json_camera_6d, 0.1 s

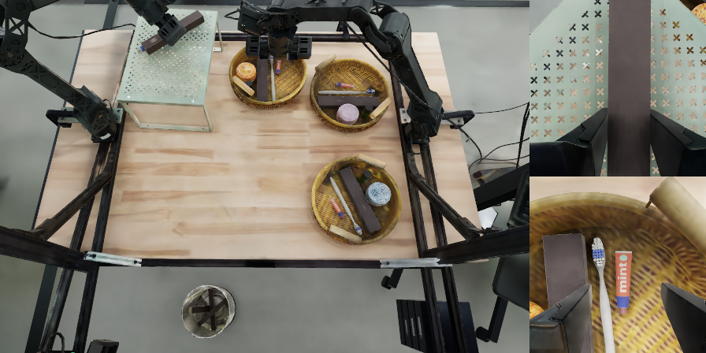R 43 -368 975, 5 1 100, 100 5 -5, 50. L -252 -397 860, 28 10 96, 64 72 -26, 27. Camera 854, 0 -34 -94
{"right": {"position": [0.043, -0.368, 0.975], "rotation": [0.046, -0.999, 0.005, 0.998, 0.045, -0.046], "gripper": 0.050}, "left": {"position": [-0.252, -0.397, 0.860], "rotation": [0.718, -0.683, -0.138, 0.639, 0.724, -0.259], "gripper": 0.027}}

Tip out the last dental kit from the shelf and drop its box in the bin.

{"right": {"position": [0.043, -0.373, 0.961], "rotation": [0.046, -0.999, 0.005, 0.998, 0.045, -0.046], "gripper": 0.063}, "left": {"position": [-0.252, -0.399, 0.857], "rotation": [0.718, -0.682, -0.137, 0.639, 0.724, -0.259], "gripper": 0.022}}
